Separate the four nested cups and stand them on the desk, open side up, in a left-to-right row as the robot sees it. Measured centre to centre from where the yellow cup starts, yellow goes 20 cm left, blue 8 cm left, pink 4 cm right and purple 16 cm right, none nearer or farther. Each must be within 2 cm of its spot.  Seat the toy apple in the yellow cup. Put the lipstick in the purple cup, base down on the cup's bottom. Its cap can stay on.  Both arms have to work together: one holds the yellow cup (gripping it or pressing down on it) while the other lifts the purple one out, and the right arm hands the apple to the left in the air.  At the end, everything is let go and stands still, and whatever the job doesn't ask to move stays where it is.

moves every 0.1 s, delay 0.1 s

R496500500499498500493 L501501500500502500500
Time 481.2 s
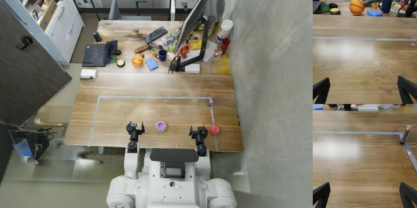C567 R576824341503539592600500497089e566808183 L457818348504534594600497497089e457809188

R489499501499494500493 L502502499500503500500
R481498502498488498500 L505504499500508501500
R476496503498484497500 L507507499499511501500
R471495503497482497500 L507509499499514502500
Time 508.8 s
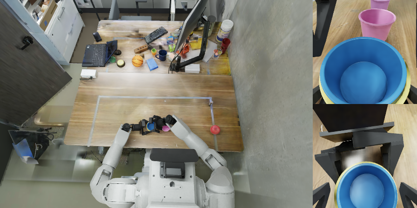C567 R484838345429571500503503600089e595808265 L485849345592537512513500401079e408806236

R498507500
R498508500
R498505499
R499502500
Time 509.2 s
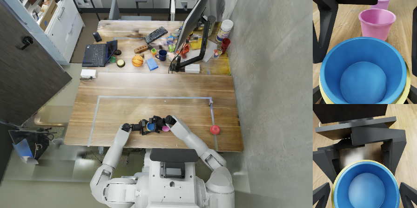C567 R483840345429571500503503600089e595809265 L485849345592537512513500401079e408806236

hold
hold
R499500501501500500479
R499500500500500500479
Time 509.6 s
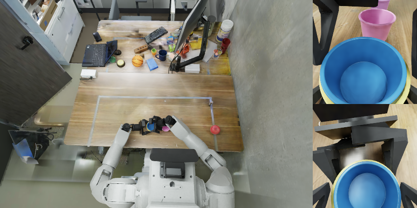C567 R483840345429571501503502600084e595809265 L485849345592537512513500401079e408806236

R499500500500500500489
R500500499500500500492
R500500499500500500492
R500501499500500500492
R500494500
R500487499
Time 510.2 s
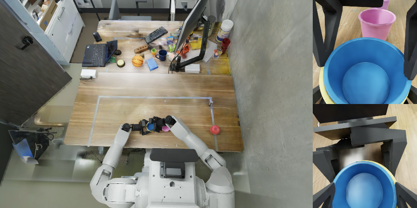C567 R483840345429571501503502600076e594809265 L485849345592537512513500401079e408806236

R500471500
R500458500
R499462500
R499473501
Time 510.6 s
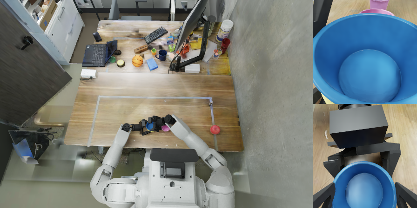C567 R482830344430571501503502600076e595808266 L485849345592537512513500401079e408806236

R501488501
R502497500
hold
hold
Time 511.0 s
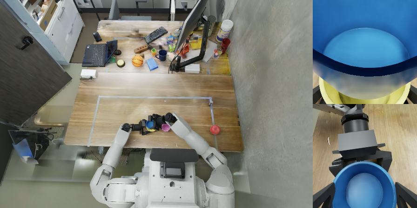C567 R483824345429571502503501600076e596807269 L485849345592537512513500401079e408806236

hold
L492499500
L484498501
L471497501
L462498501
L459500499
L461502499
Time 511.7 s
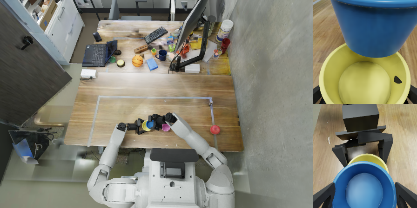C567 R483824345429571501503501600076e596807269 L476848346592536513513500401079e405804235

R499506500 L463503499
R499512500 L462503499
R498522501 L468503499
R497530500 L475503500
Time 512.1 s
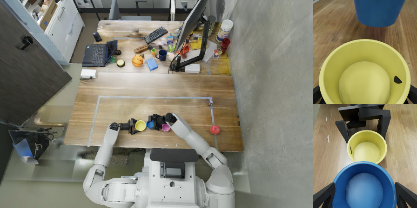C567 R483827345429571501503502600076e596807268 L460848346592537513513500401079e399800235

R496531500 L488502499
R495528499 L496500499
R496520500e490506492
R498514501e492505493
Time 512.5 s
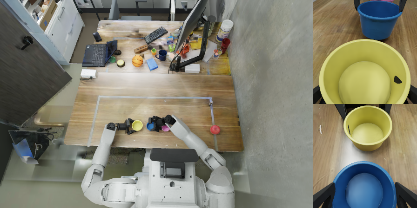C567 R483839345430571501503502600076e594808265 L455849347592537513514500401079e398799236

R497507499500500501515 L500500499501500499514
R498502499500500500515 L500500499501500499511
R499501500500500500511 L500501499500500500509
hold
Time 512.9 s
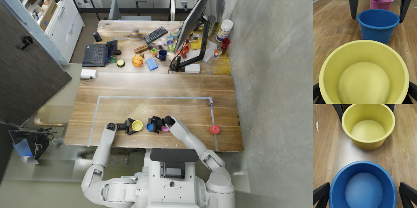C567 R482842345429571501503502600089e592809264 L455849346592536513514500401088e397799235

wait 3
R501492501 L497498499
R503485501 L493496499
R511477499500502500500 L485493497
R518470500500505501500 L478490497
R530480499500508502500 L478485497
